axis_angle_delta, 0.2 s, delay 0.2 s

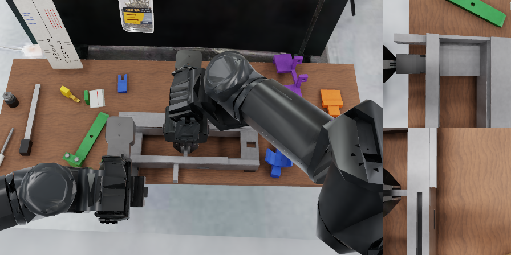R 480 4 131, 0 2 -100, 3 -100 -2, 8. L 379 110 113, 27 1 -96, 3 -100 -1, 0. Camera 144 -27 936, 42 2 -91, 5 -100 0

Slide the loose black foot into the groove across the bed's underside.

right gripper: 0.0
left position: 1.0 0.1 0.1; rotation: 0.56 -0.43 -0.71 0.2
